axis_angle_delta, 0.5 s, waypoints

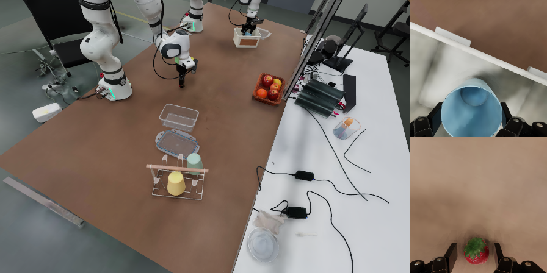R 306 -271 20, -1 0 -100, 38 -93 0, 54. L 499 566 73, 0 0 -100, -57 -82 0, 77. Camera 844 -1189 863, -20 56 -81, 90 43 8

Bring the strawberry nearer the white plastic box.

right position: 0.0 0.0 0.0; rotation: -0.01 0.00 -1.00 0.2; gripper: 0.0
left position: 0.0 0.0 0.0; rotation: -1.00 -0.04 0.03 0.1; gripper: 8.8
